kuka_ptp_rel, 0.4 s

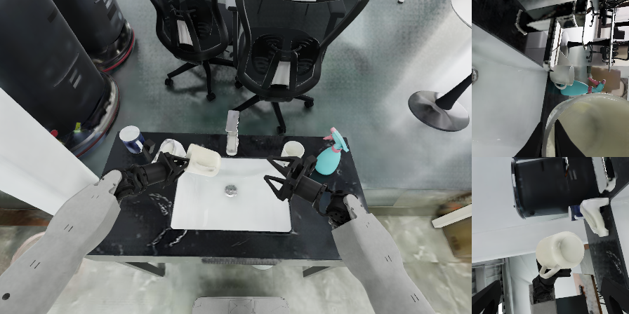R joints 12 -22 13 110 -118 -36 -12, 482 -50 234, 56 83 -8, -15 1 -99, 88. L joints -5 44 -16 -104 118 33 -14, 528 196 186, 56 -71 -43, 16 -42 89, 10. Torso joints -102. Base. Head 0 58. Camera 158 59 814, 53 -2 -85, 0 -100 2

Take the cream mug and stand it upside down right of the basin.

R: PTP_REL {A1 -0.08, A2 -1.11, A3 -0.06, A4 0.00, A5 -0.33, A6 1.04, A7 0.62}
R: GRIP(89.7)
L: PTP_REL {A1 1.24, A2 -6.21, A3 -2.61, A4 1.81, A5 1.05, A6 -0.61, A7 3.97}
L: GRIP(0.0)
